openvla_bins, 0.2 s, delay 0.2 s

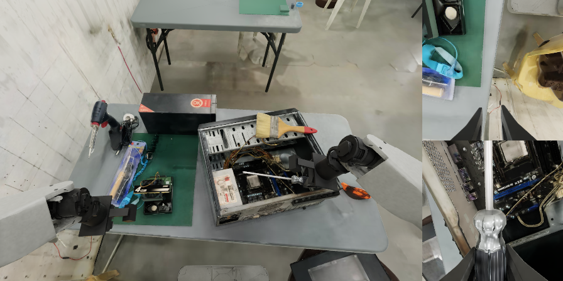R 303 130 663, -20 50 84, 17 -83 53, 28. L -307 246 630, 0 53 85, 7 85 -53, 19. Base. Head 0 58. Camera 840, -1 -53 -85

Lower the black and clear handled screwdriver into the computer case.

123 113 145 129 127 124 32 128 128 128 128 128 128 56 128 128 128 128 128
